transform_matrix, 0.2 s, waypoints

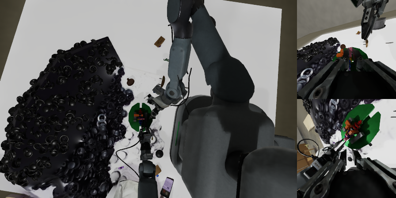R 230 -82 249, 33 55 -77, -39 -66 -64, 18. L 272 -54 224, 23 -94 -25, -96 -17 -23, 11. Camera 246 -89 1187, 2 -12 -99, -99 -16 0
right matrix: 0.863 -0.386 0.326 0.230 -0.505 -0.662 0.554 -0.082 0.002 -0.642 -0.766 0.249; gripper: 0.018
left matrix: -0.177 -0.956 0.233 0.272 -0.292 -0.175 -0.940 -0.054 0.940 -0.235 -0.248 0.224; gripper: 0.011

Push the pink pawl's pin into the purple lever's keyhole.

left matrix: -0.090 -0.974 0.208 0.276 -0.276 -0.177 -0.945 -0.053 0.957 -0.143 -0.253 0.224; gripper: 0.000
